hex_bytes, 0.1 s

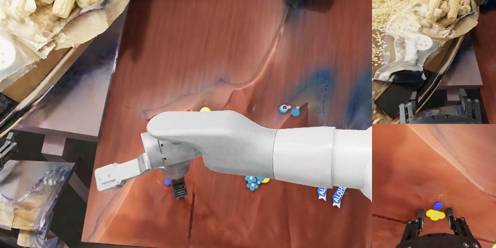R -20 1136 252, 0 100 -1, -27 1 96, 40. L -339 950 284, 8 57 81, 99 1 -10, 70. Camera 1151, 0 95 31, 100 0 0

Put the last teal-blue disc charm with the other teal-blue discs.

800800800800800800571800800800800800800000
